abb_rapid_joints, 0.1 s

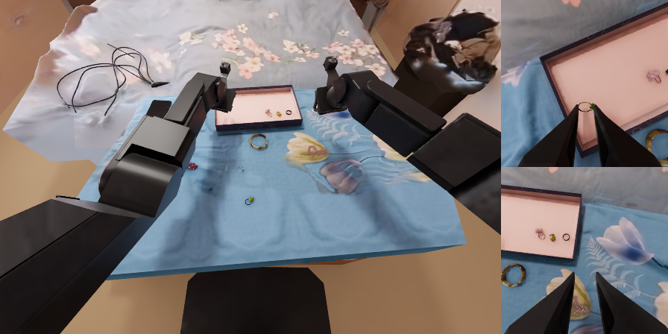R joints -47 28 55 -74 -52 -21 57, 703 -189 108, 52 12 -85, 23 -97 0, 32. L joints 46 -2 -18 42 13 -7 -55, 764 118 51, 49 -16 -86, -30 -95 0, 24. Torso joints 69. Base. Camera 217 26 550, 51 0 -86, 1 -100 0
T_ROB_R: MoveAbsJ [-47.0,28.1,55.0,-74.5,-51.7,-21.2,57.4], vmax, fine, tool0;
T_ROB_R: g_MoveTo 32.2;
T_ROB_L: MoveAbsJ [45.6,-1.7,-18.0,41.9,13.4,-7.1,-54.8], vmax, fine, tool0;
T_ROB_L: g_MoveTo 23.8;
Set_torso [69.1];
Set_base [0.0,0.0,0.0];

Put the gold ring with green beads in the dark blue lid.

T_ROB_R: g_MoveTo 32.7;
T_ROB_L: MoveAbsJ [45.2,-1.7,-18.0,40.4,13.2,-7.2,-52.2], vmax, fine, tool0;
T_ROB_L: g_MoveTo 36.3;
